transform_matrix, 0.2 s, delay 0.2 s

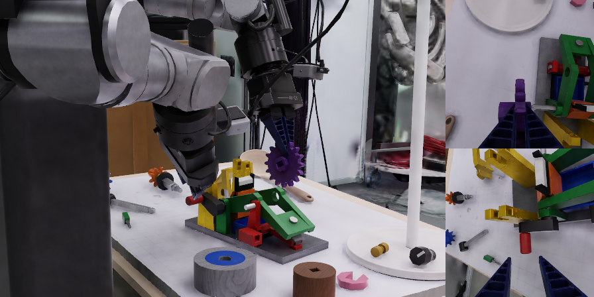R 186 26 101, 38 60 -70, 18 -80 -58, 35. L 396 50 136, 6 -49 -87, -94 -32 12, 11. Camera -261 -909 385, 47 86 -21, 88 -48 0
right matrix: 0.907 0.177 0.383 0.186 -0.097 -0.796 0.597 0.026 0.411 -0.579 -0.705 0.101; gripper: 0.035
left matrix: 0.337 -0.940 0.058 0.396 -0.808 -0.320 -0.494 0.050 0.483 0.119 -0.867 0.136; gripper: 0.011

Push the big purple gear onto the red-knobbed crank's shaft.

right matrix: 0.907 0.175 0.383 0.186 -0.098 -0.796 0.597 0.026 0.410 -0.579 -0.705 0.101; gripper: 0.034
left matrix: 0.251 -0.965 0.077 0.398 -0.860 -0.258 -0.441 0.051 0.445 0.044 -0.894 0.117; gripper: 0.000
